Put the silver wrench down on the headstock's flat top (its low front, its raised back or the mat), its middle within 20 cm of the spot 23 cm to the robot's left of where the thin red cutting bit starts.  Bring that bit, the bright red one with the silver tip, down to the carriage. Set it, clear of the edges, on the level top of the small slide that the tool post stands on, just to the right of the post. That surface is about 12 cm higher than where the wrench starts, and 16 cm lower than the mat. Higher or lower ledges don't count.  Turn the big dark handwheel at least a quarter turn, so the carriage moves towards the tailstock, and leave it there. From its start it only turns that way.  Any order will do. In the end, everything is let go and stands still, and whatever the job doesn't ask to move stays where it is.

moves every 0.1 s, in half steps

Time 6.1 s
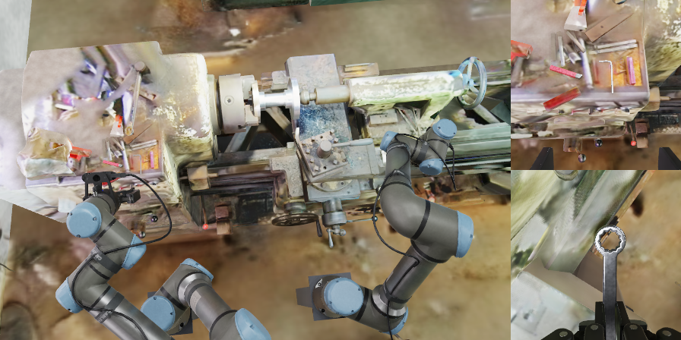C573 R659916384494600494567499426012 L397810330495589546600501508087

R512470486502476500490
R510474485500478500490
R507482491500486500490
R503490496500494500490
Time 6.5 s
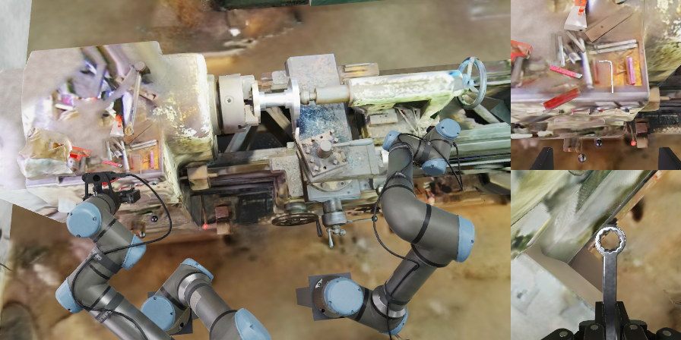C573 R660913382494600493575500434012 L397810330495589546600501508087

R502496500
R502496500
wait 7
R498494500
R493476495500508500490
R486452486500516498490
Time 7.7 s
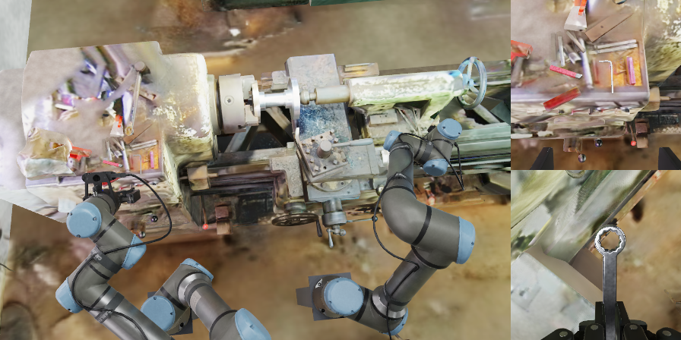C573 R660909381494600494573500432012 L397810330495589546600501508087

R475426474500526498490
R467406463500532498490
R460388454500538498490
R454376441500544498490
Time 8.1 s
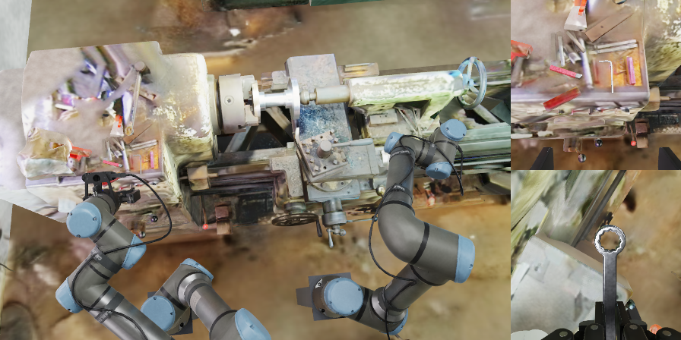C573 R654892374494600495558499418012 L397810330495589546600501508087

R447370430500548498490
R441368415500554498490
R434370404500556498490
R432376394502558498490
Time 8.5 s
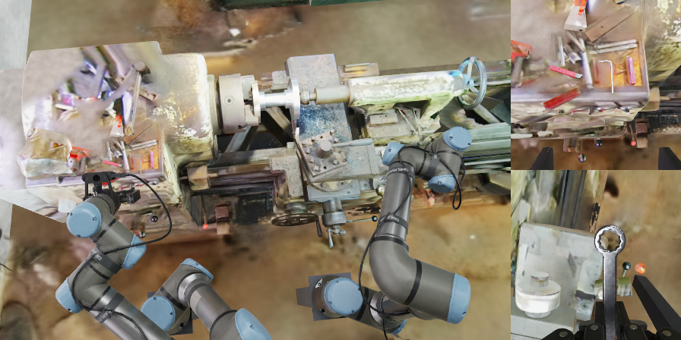C573 R644868359495600498527499404012 L397810330495589546600501508087

R431388387502558500490
R432400382502558500490
R434414380500556502490
R436428380500554502490
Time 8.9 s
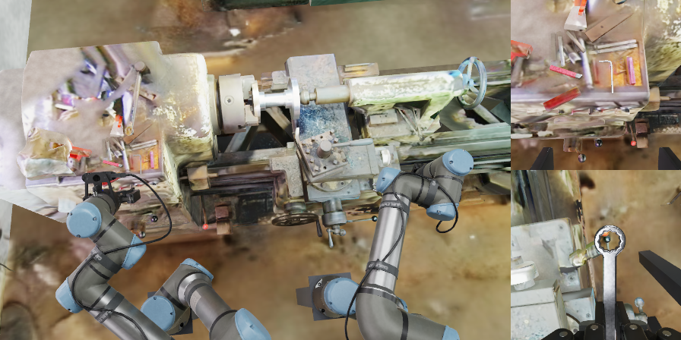C573 R632850337494600501491500400012 L397810330495589546600501508087

R441442385500552502490
R444456391502548502490
R451466402502544502490
R459478416499538504490
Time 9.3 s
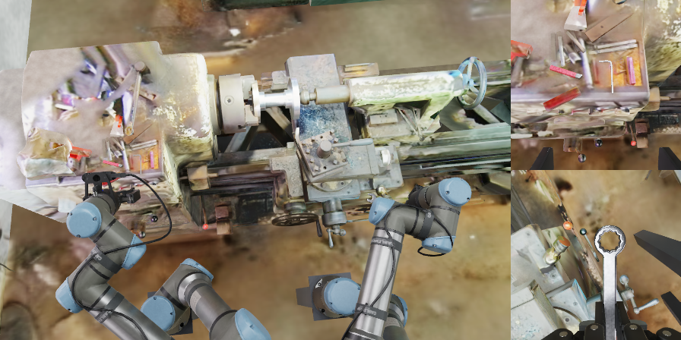C573 R622841318493600504462501407012 L397810330495589546600501508087

R467486433499530504490
R477492448500522502490
R484496470500514500490
R494500487498506500490
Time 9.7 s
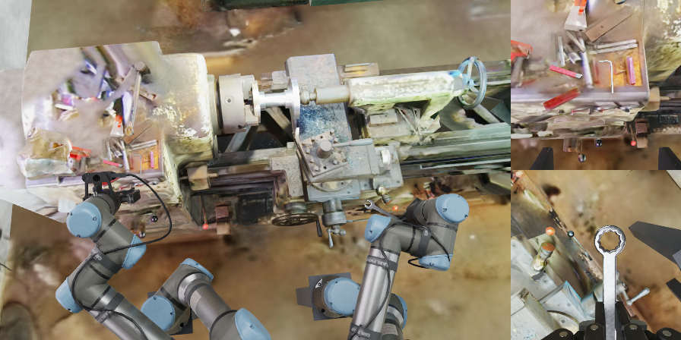C573 R618839310493600505450500413012 L397810330495589546600501508087

R498502498
hold
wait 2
L503498505500502500500
L514494516500510500500
